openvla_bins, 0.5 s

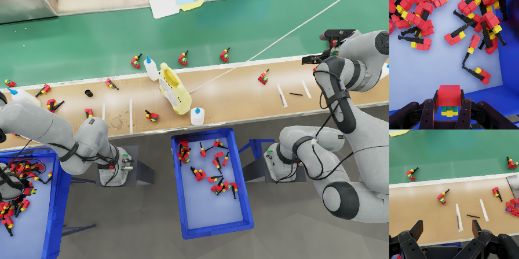R 537 -308 915, -2 -18 98, 100 -3 2, 89. L -907 337 1097, -1 28 96, 14 -95 28, 38. Camera 1179, 0 -32 -95

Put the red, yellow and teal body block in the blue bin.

128 128 128 128 128 128 254 131 151 166 128 128 129 0
